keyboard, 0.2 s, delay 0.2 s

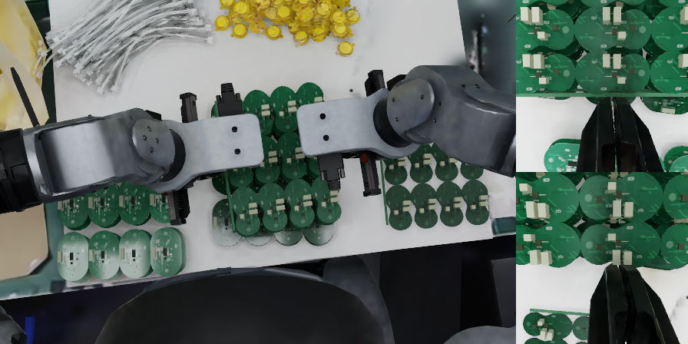R 86 681 126, -40 92 -7, -14 1 99, 0. L -40 675 108, 40 92 5, 14 0 -99, 0. Camera 726, 0 99 15, 100 0 0

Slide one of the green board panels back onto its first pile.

R> s1 l1
